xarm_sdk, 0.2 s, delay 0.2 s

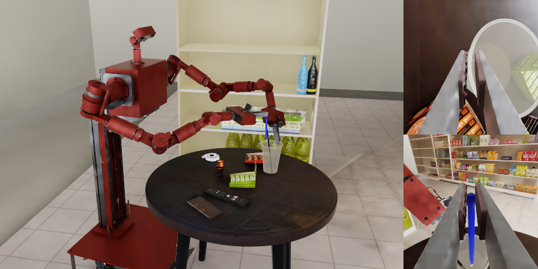R 611 122 319, 73 68 -6, 68 -74 -2, 8. L 670 220 149, 31 -51 -80, -38 -84 38, 7. Camera 946 -1676 871, -32 88 -34, 94 34 0
right.set_servo_cartesian([610.9, 121.9, 318.8, -163.7, -86.3, 26.3])
right.set_gripper_position(72)
left.set_servo_cartesian([670.1, 219.7, 148.9, 154.4, -27.3, -12.1])
left.set_gripper_position(63)

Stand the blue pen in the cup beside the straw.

right.set_servo_cartesian([620.4, 135.1, 314.2, -200.8, -89.2, 64.1])
right.set_gripper_position(0)
left.set_servo_cartesian([670.1, 219.7, 148.9, 154.4, -27.3, -12.0])
left.set_gripper_position(40)
